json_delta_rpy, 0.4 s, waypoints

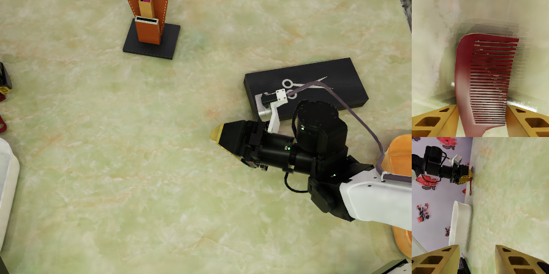R 274 -47 116, 36 89 -30, 14 -37 -92, 29. L 429 434 16, -2 -1 -100, 37 -93 0, 38. Camera 2 3 707, 42 -4 -91, -2 -100 4

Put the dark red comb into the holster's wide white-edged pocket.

{"right": {"position": {"x": -0.2, "y": -0.1, "z": -0.2}, "grip": 0.32}, "left": {"position": {"x": 14.8, "y": -50.9, "z": 70.7}, "rotation": {"roll": 2.3, "pitch": -15.9, "yaw": -3.9}, "grip": 0.00}}
